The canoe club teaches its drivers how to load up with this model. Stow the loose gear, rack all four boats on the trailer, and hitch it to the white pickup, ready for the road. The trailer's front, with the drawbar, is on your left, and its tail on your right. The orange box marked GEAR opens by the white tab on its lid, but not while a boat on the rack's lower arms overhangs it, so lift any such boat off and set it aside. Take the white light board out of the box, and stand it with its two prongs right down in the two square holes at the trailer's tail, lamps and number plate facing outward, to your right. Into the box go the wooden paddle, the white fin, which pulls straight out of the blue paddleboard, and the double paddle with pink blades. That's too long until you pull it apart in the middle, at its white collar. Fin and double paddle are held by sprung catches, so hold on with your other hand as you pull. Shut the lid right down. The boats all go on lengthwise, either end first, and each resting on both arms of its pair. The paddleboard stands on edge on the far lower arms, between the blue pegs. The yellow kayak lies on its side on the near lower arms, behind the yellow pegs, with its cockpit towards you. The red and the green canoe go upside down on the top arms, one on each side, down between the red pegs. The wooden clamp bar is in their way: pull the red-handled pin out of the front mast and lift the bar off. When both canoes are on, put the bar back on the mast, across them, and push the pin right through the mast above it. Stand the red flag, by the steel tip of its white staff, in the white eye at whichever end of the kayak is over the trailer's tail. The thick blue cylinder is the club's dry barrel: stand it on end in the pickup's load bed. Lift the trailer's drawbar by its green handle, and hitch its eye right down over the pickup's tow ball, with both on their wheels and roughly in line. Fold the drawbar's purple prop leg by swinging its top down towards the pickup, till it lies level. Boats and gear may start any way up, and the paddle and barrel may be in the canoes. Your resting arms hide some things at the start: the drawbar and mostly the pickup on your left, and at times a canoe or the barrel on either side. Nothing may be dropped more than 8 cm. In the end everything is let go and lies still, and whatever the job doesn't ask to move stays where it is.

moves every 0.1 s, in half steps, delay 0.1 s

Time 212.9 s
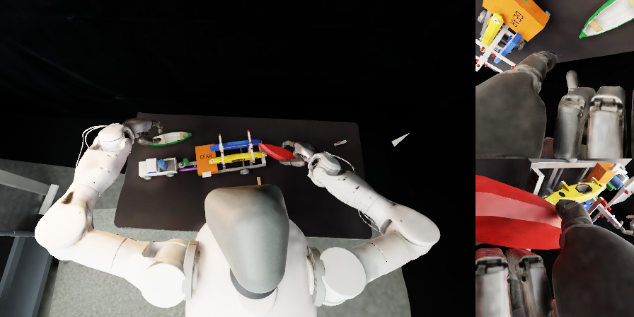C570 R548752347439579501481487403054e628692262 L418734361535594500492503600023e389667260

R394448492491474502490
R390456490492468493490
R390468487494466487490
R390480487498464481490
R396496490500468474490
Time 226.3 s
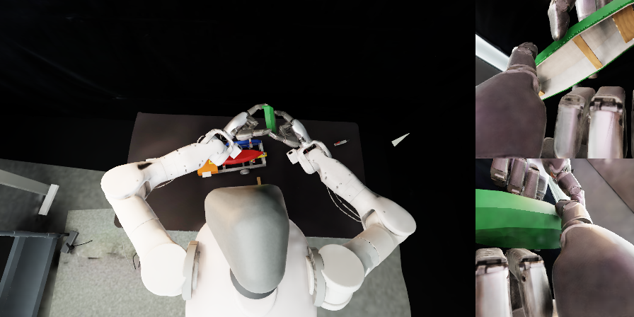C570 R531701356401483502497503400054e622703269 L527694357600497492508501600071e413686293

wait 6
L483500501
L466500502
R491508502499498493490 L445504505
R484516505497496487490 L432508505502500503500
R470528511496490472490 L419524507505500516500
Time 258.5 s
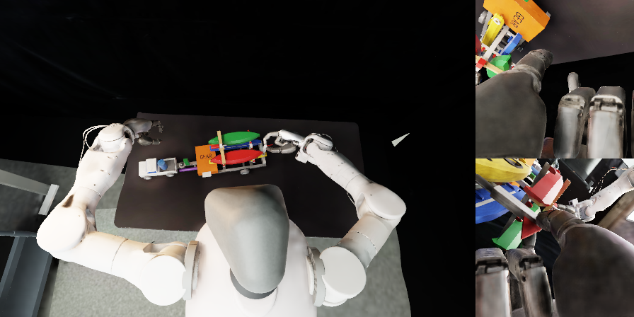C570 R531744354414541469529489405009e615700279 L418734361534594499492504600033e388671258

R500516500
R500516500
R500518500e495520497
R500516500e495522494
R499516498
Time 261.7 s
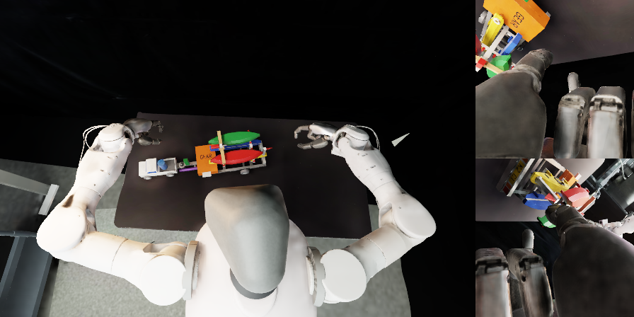C570 R568738358437575483517492402030e627689267 L418734361534594499492504600033e388671258

R594480515510512461500
R580484514508512465500
R556488510506508475500
R537492504503504485500
R517498502502502493500
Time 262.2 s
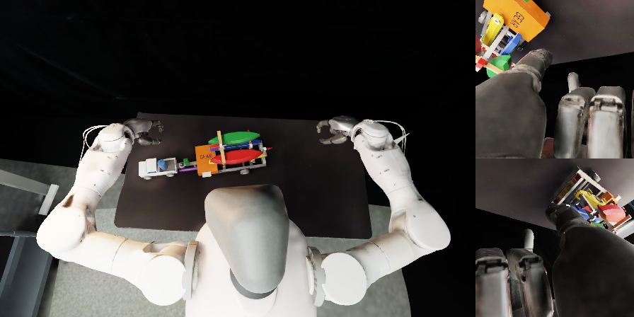C570 R588733362462592495506497400030e630683262 L418734361534594499492504600033e388671258

hold
hold
hold
hold
hold
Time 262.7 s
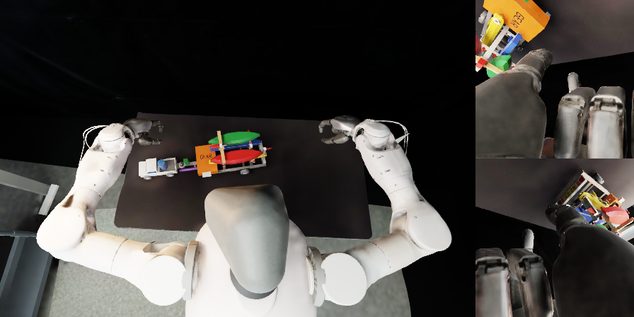C570 R590733362463593496505498400030e630683262 L418734361534594499492504600033e388671258

hold
hold
hold
hold
hold
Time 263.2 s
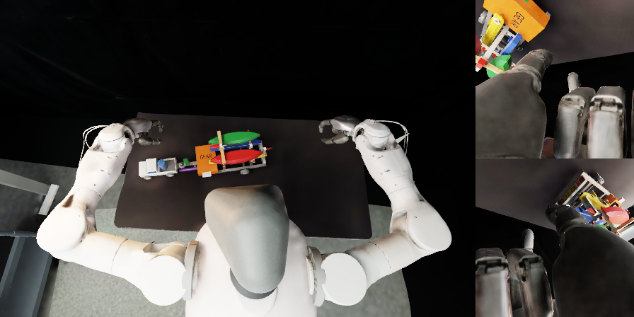C570 R590733362464593496505498400030e630683262 L418734361534594499492504600033e388671258

hold
hold
hold
hold
hold
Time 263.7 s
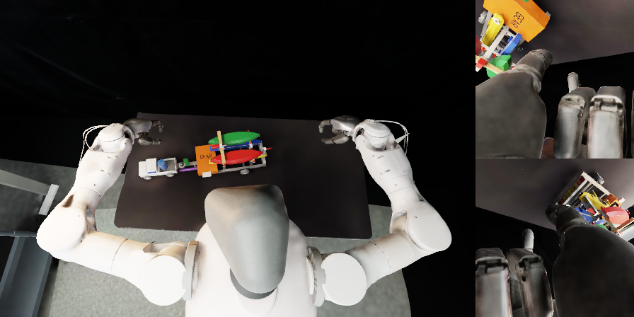C570 R590733362464593496505498400030e630683262 L418734361534594499492504600033e388671258

done
